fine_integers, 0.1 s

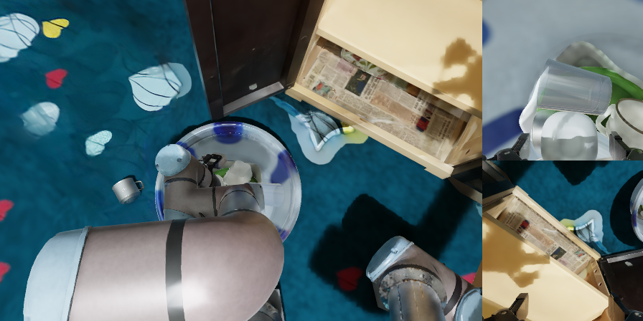R 376 -274 622, 47 3 -88, -2 100 3, 87. L 339 245 117, -23 -34 -91, 80 47 -37, 87. Camera 209 219 1101, 24 -4 -97, -14 -99 0
37627,-27392,62203,-195,26513,411,8750,33945,24524,11709,-14617,-26571,6419,8700

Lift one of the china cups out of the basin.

37627,-27392,62204,-194,26513,411,8760,33641,24151,10561,-14610,-26571,6420,8360
